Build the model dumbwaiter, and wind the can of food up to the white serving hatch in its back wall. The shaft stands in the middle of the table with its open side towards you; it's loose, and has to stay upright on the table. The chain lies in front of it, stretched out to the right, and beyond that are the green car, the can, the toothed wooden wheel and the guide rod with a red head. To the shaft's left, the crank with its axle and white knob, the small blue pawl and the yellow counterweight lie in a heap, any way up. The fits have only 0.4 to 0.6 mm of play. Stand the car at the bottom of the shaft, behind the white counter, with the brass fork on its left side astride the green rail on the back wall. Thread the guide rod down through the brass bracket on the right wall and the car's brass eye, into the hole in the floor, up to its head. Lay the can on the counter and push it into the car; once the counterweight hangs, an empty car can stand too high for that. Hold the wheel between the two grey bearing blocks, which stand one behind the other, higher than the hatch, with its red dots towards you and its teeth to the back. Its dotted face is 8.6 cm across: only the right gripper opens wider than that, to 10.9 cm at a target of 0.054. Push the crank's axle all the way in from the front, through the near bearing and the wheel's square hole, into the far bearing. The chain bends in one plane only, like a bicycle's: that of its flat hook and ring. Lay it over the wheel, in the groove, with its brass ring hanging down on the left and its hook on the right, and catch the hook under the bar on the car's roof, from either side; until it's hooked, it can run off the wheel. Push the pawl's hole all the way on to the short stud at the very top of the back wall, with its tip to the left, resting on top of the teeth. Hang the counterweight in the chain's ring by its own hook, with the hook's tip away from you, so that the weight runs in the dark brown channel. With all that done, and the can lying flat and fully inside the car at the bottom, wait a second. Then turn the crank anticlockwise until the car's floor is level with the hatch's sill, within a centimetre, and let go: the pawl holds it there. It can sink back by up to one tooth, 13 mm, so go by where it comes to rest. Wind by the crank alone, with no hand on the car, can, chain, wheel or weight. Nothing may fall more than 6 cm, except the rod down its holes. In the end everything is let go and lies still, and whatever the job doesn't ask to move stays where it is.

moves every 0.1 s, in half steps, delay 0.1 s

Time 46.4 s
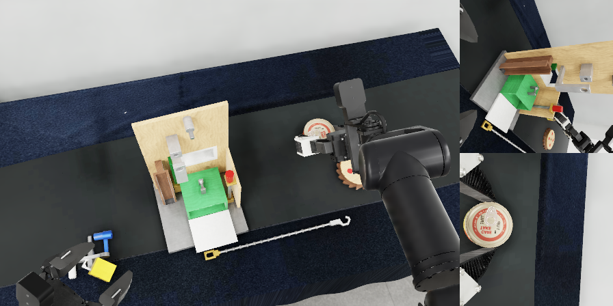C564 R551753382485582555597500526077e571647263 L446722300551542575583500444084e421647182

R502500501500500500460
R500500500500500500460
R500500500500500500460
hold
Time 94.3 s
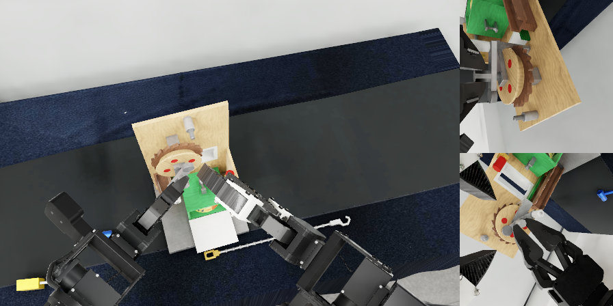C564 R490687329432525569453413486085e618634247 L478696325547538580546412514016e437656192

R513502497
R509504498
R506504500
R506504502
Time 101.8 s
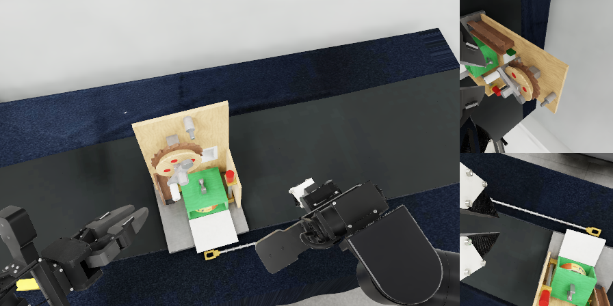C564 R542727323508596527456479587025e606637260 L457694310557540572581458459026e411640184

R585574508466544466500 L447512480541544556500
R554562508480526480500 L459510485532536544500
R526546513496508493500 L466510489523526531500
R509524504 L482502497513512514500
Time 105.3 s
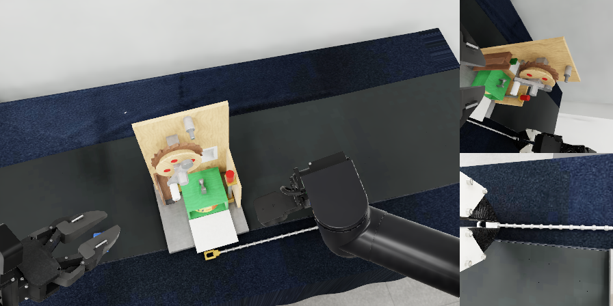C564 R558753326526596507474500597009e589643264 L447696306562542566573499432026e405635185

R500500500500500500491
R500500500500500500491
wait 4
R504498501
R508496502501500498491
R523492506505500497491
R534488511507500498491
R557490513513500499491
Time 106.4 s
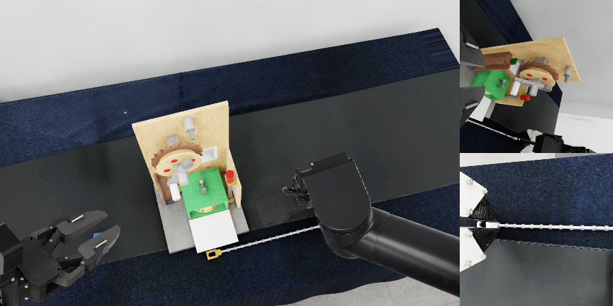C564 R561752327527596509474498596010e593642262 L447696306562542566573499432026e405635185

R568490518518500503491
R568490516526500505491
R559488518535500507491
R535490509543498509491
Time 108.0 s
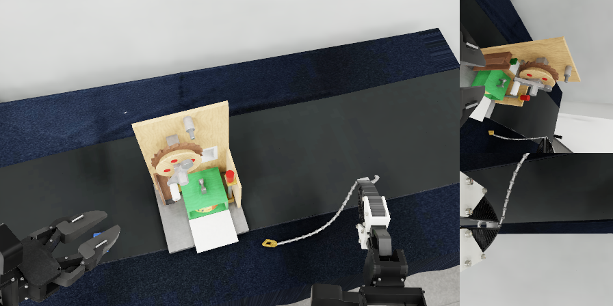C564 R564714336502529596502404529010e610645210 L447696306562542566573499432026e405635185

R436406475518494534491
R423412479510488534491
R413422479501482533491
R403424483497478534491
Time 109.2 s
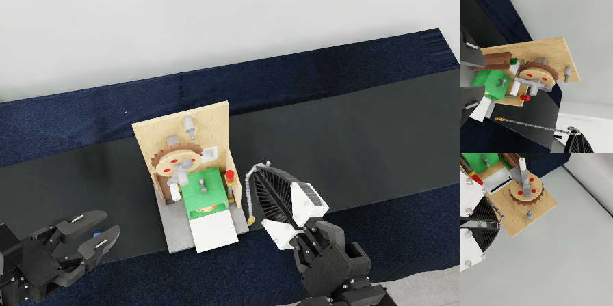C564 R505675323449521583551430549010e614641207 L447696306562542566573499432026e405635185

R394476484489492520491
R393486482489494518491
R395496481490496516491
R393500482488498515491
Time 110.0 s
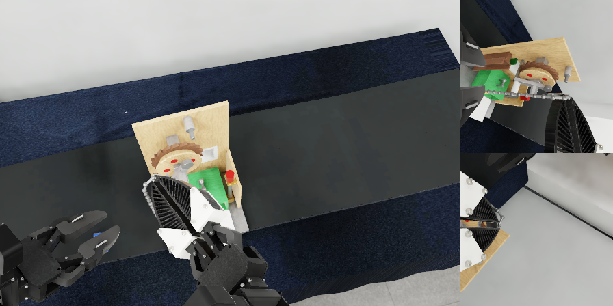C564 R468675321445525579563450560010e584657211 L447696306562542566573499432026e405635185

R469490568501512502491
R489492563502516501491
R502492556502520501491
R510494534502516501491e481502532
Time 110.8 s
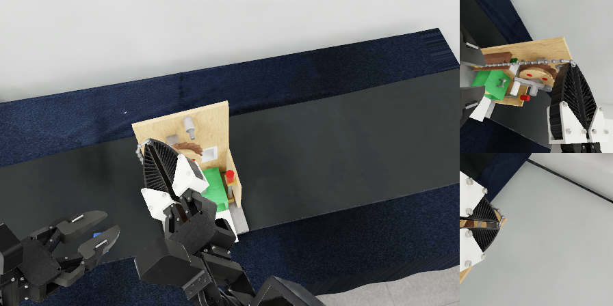C564 R466674335458524587572450548010e572660221 L447696306562542566573499432026e405635185

R499494502
R501494502
R501494502
R499496502
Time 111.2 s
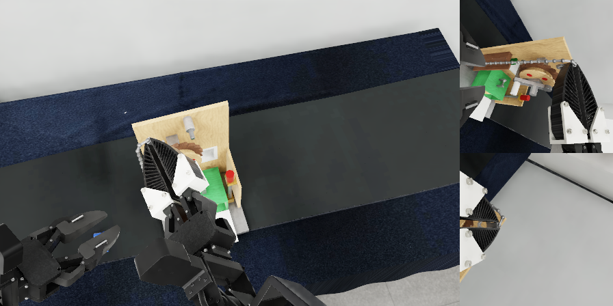C564 R466674335458523587572450548010e572660221 L447696306562542566573499432026e405635185

hold
hold
hold
hold
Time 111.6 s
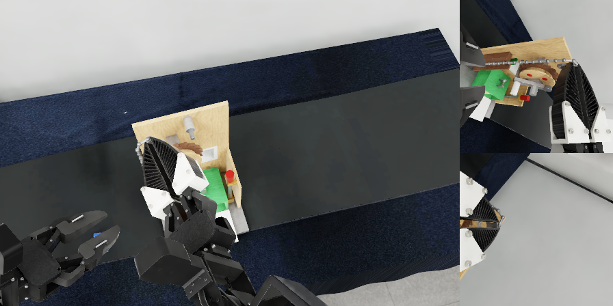C564 R466673335457523588572450548010e572660221 L447696306562542566573499432026e405635185

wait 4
R510500501499506502491
R520502501497514503491
R525504500494518507491
R525504498494518509491e492500498
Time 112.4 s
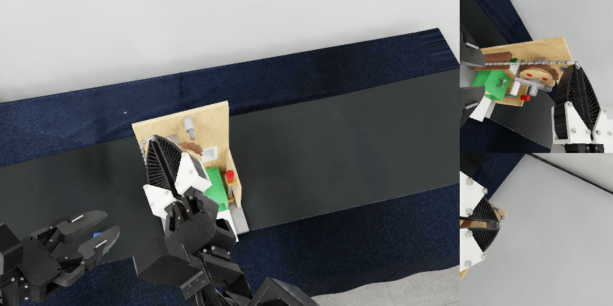C564 R470673336464523590577452543010e570660219 L447696306562542566573499432026e405635185

R529502501491520518491e496500499
R526492505489520524491
R533492507488520530491
R538498504487518532491
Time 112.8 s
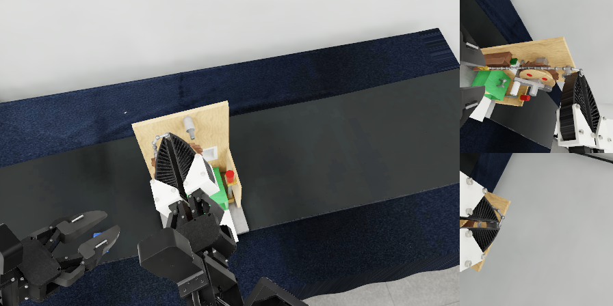C564 R475672336473525593589469534010e568660216 L447696306562542566573499432026e405635185

R553506510487516532491e530498487
R559508512487512534491e550498497
R568518518493508525491
R570530518495506519491
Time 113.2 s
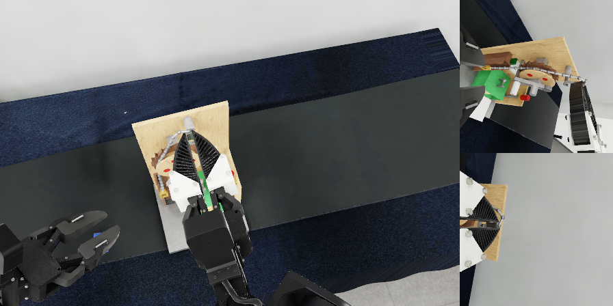C564 R484673338474526593595490529010e573659213 L447696306562542566573499432026e405635185

R551536509495502511491e556494507
R541546509497502505491e555494521
R532556511
R527552507499500502491
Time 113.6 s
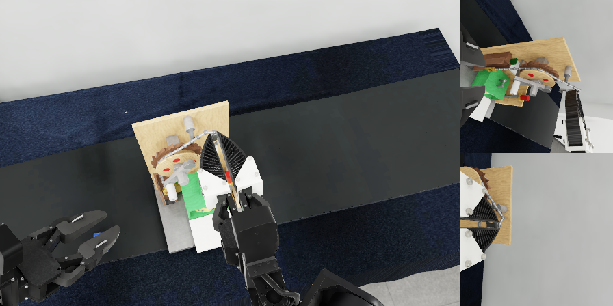C564 R493680341474526593596499528010e582658213 L447696306562542566573499432026e405635185

R524560504
R520572503e520498518
R518568501e519498524
R502562501
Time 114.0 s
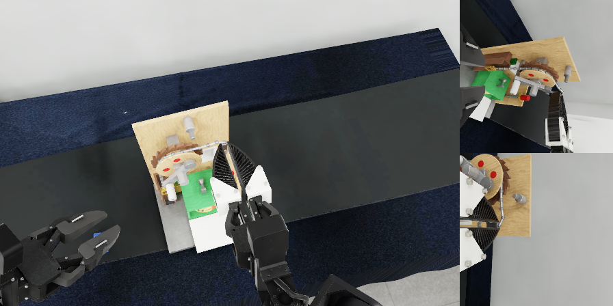C564 R497692342473526593596500527010e585657214 L447696306562542566573499432026e405635185

R490566497
R491558494
R481552493e484506523
R469556492e471508530
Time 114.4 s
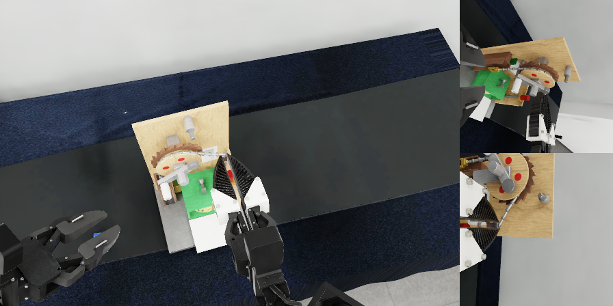C564 R495704341474526593596500527010e582658217 L447696306562542566573499432026e405635185

R475544491
R473536491
R471532492
R473530491e483502526
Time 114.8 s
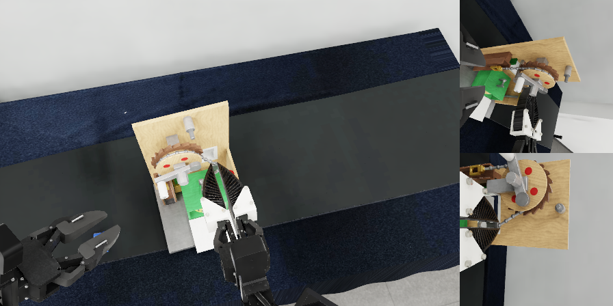C564 R489712340473526593596500528010e578659221 L447696306562542566573499432026e405635185

R479522492e490502530
R479518494
R479520492
R483516493
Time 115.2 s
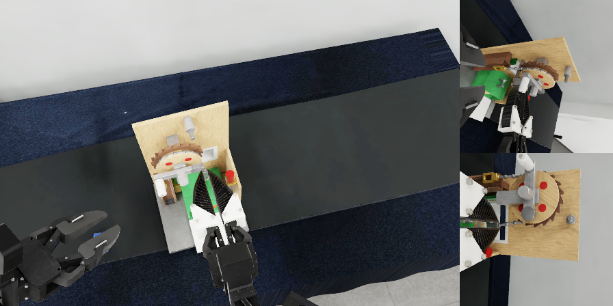C564 R485716338473526593596500528010e574659224 L447696306562542566573499432026e405635185

R487512494e494500523
R489510495e499498529
R485510496
R486510496
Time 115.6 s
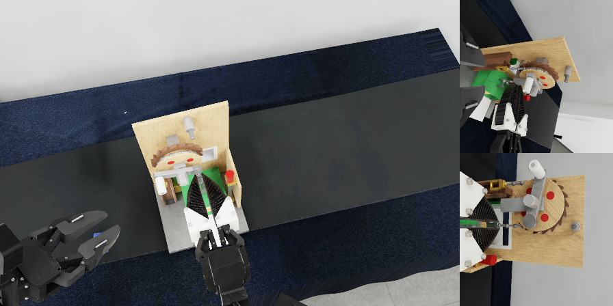C564 R483717338474526593596500527010e572659227 L447696306562542566573499432026e405635185

R489510495
R493506496e496498514
R497504497e500498515
hold
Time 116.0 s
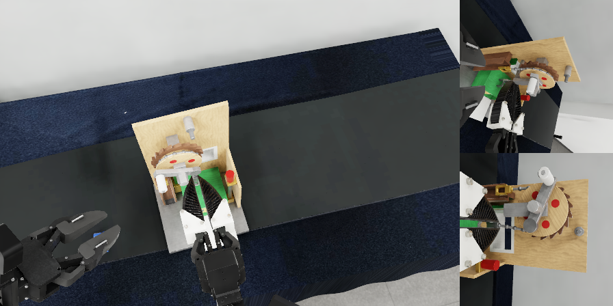C564 R481719337473526593596500527010e571659229 L447696306562542566573499432026e405635185

hold
R502502501
R504504501
R502502501
hold
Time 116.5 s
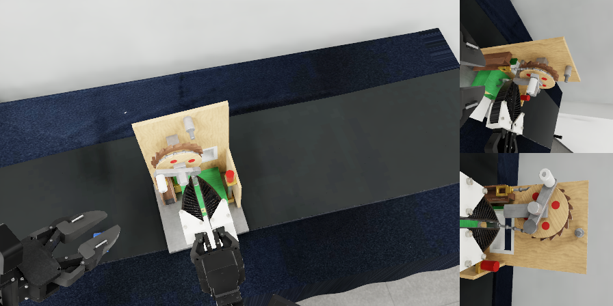C564 R481719337473526593596500527010e571659230 L447696306562542566573499432026e405635185

hold
hold
R500510500
R500520500
R496526499
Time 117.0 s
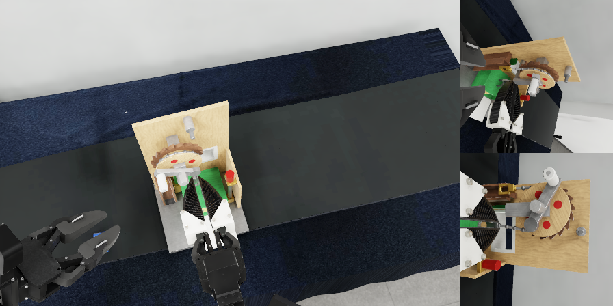C564 R482721337474526593596500527010e570659230 L447696306562542566573499432026e405635185

R496524499e489498518
R500520500498498499491e497498520
R499516502
R507508504
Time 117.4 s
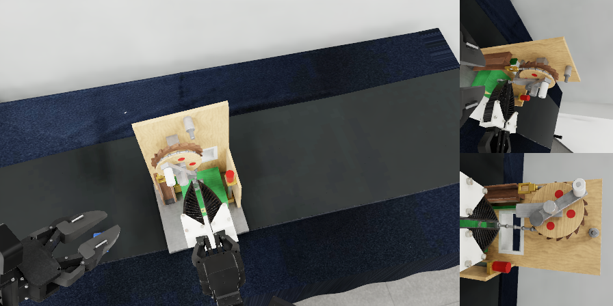C564 R481725337473527592596500528010e568659232 L447696306562542566573499432026e405635185

R512504503
R512498503
R514500504e514496516
R508498502e514496518
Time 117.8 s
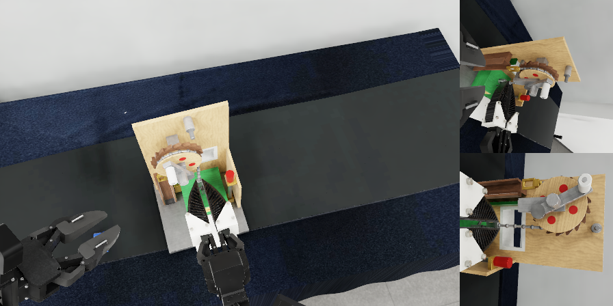C564 R484725338473527592596500528010e570659233 L447696306562542566573499432026e405635185

R501490502
R498486501
R498488499
R498494499
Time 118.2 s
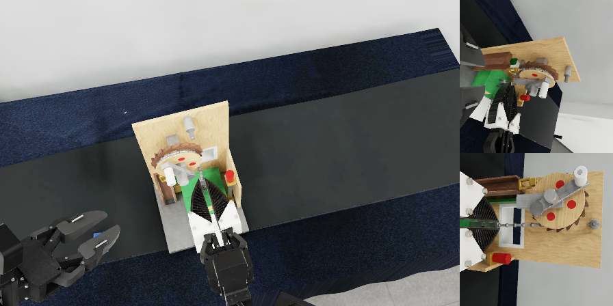C564 R484724338473527592596500528010e572659235 L447696306562542566573499432026e405635185

hold
hold
hold
R501500498500500500540
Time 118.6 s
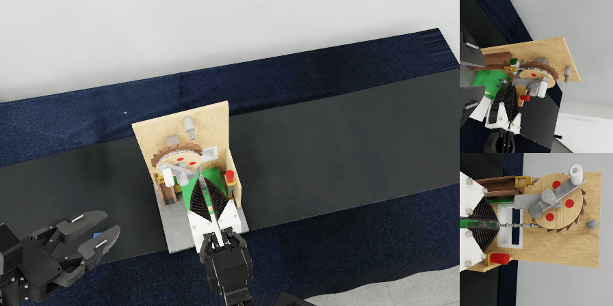C564 R484724338473527592596500528010e572659235 L447696306562542566573499432026e405635185

R500500500500500500540
R500500500500500500535
R500500500500500500519
R500502500500500500508
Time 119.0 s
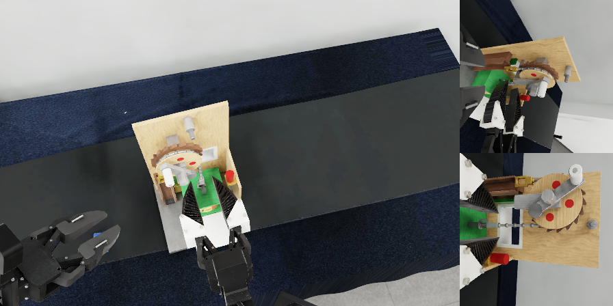C564 R484724338473527592596500528046e572659235 L447696306562542566573499432026e405635185

R500500500
hold
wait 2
R503498490 L494512500486492492500
R505496483 L487522501473482485500
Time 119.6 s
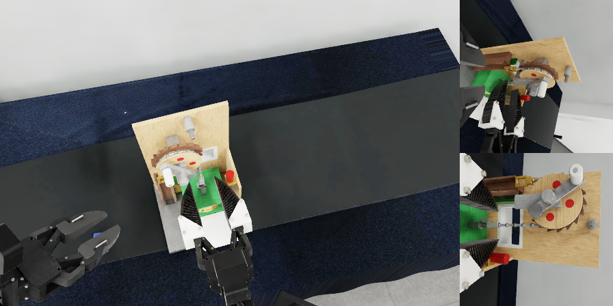C564 R484723338473527593596500528049e573659234 L447698306561544566575494434026e405635186

R507496473 L478532505455468474500
R509496467 L472542505441458466500
R510494461 L469544506441454466500
R512492456 L468544510443450464500
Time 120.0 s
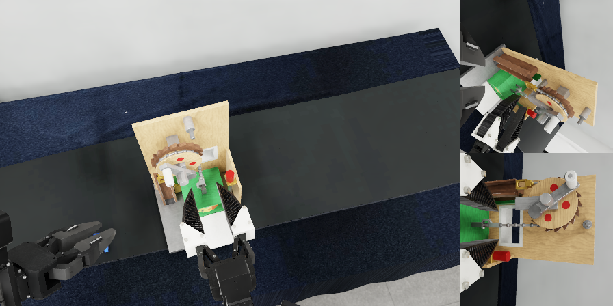C564 R486722334473526593596500528049e576658233 L442706306555555563583460462026e406636188

R518488457498496499500 L467546508443446464500
R520484458498492499500e560488499 L463546509445444467500
R534476466496482499500e594474511 L462544511447442467500
R539470471497472497500 L462546511449438468500e565546550
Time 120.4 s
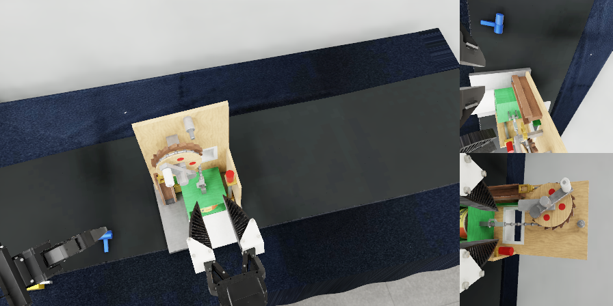C564 R489718325469528591595500532049e587656231 L436716307546568557574435519026e413643196

R558456484497464497500 L463546509450434468500e573544546
R564450486495454497500 L465544507452432469500
R574444493499452498500 L463546509456430472500
R573440499504452501500 L464548509455428474500
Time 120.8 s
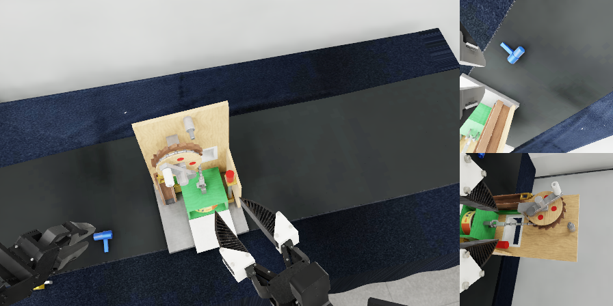C564 R501709320440531574578501562049e615639238 L428728308534581547531442576026e429651207

R566448501504458501500 L471556509459428477500
R563458504504464499500 L476558514462428478500
R549462503506472502500 L492550514477458486500
R546472506504478501500 L503538519493486496500e488490528
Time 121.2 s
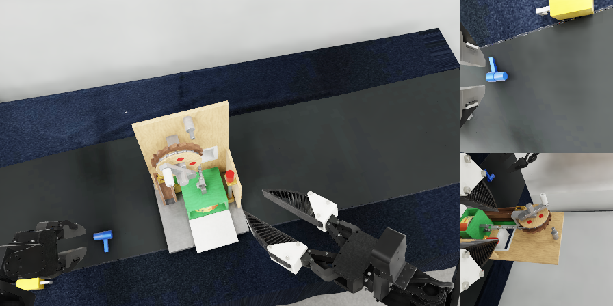C564 R512699319421528555558501582049e629623243 L424740310528588539486464592026e439654213

R524486504502486501500 L501522511e483492510
R511494511 L503510497
R501498502
hold
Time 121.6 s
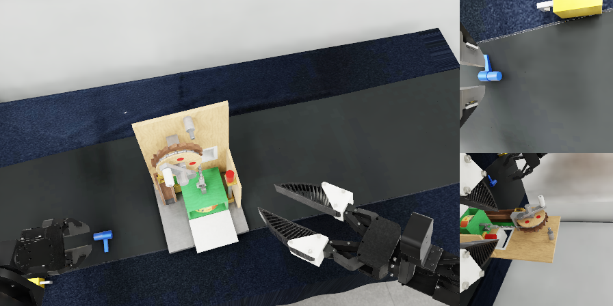C564 R515698319418528550553500585049e631619244 L424743312527588539484464592026e438653216

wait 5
L504514507
L508526510498500499500
L510528511
L504514507498500499500
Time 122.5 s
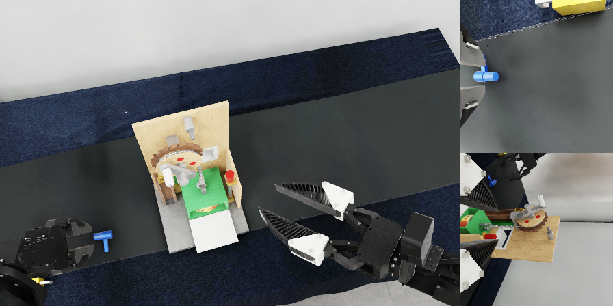C564 R515698319418528551553500585049e631619244 L425746313527588539484465592026e437652219

L503510505
L504514507
L504514507
L505512505e484490512
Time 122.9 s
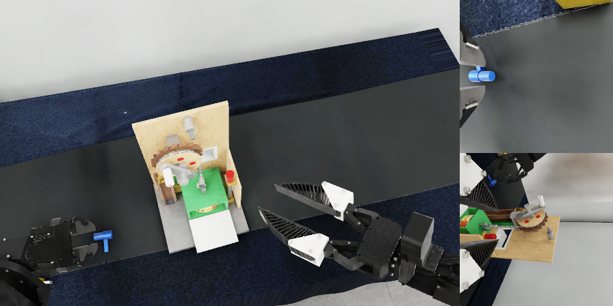C564 R515698319418528551553500585049e631619244 L426749314527588538483465592026e436650222

L503508505e484492506
L502512501
L507512506
L503508503
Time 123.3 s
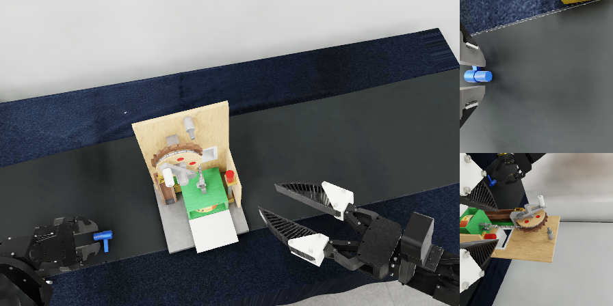C564 R515698319418528551553500585049e631619244 L426752315527588538483465592026e434649224

hold
hold
hold
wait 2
L502500501498500499474
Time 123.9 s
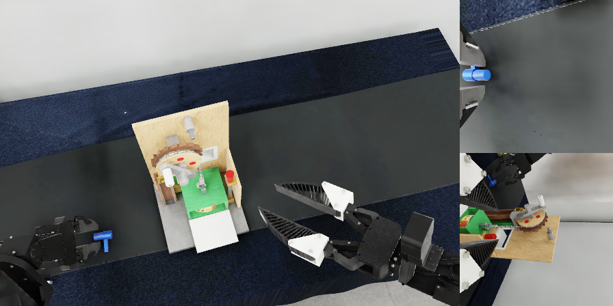C564 R515698319418528551553500585049e631619244 L426752316527588538484465592026e434648226

L502500501498500499474
L500500500500500500482
L500500500500500500487
L500500500500500500487
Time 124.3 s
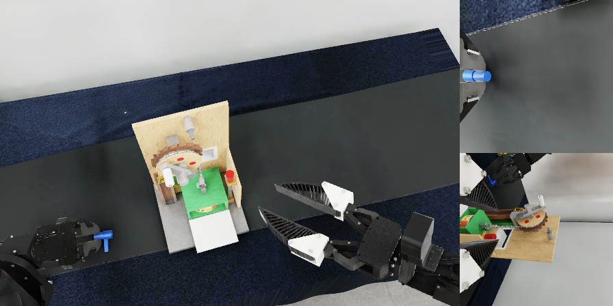C564 R515698319418528551553500585049e631619244 L427752315527589538484466593014e434649225

L500500500500500500487
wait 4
L500488500
L500478500
L499462502505502503490
L502452501509506506490
L508460486528522526490
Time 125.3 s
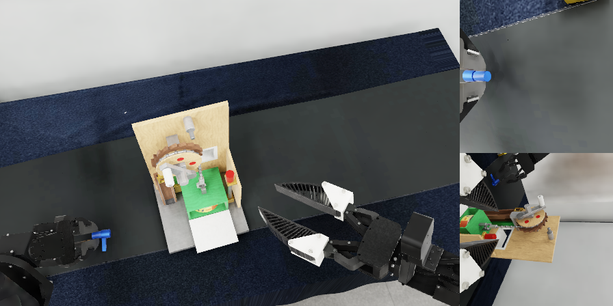C564 R515698319418528551553500585049e631619244 L427745315526589538487464592014e435652216

L512472472546538545490
L524490450543544555490e487512362
L529494452540544558490e487498379
L533492455537542564490
